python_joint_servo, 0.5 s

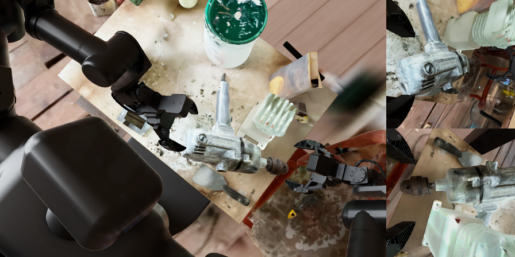R joints -37 -68 56 -80 -10 -22 73, 357 -323 96, -18 50 -85, 93 36 2, 105. L joints -56 56 -84 -141 80 46 21, 237 -20 163, 13 -65 -75, -93 -34 14, 105. Camera 160 -88 1017, 10 8 -99, 62 -78 0
right.servo_j([-0.644, -1.178, 0.982, -1.402, -0.181, -0.386, 1.280])
right.gripper.move(0.105)
left.servo_j([-0.983, 0.969, -1.458, -2.458, 1.392, 0.805, 0.362])
left.gripper.move(0.105)

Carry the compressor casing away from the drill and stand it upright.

right.servo_j([-0.681, -1.097, 0.932, -1.247, -0.417, -0.419, 1.404])
left.servo_j([-1.043, 0.926, -1.439, -2.293, 1.178, 0.686, 0.048])
